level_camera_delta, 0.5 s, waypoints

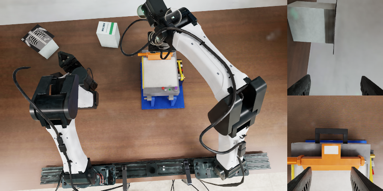R 58 598 395, -1 92 39, 100 0 2, 42. L -346 679 398, -67 1 74, -4 -100 -3, 55. Camera 791, -1 95 31, 100 1 0

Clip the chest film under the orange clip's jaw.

R500500500500500500501 L445507491497479504501
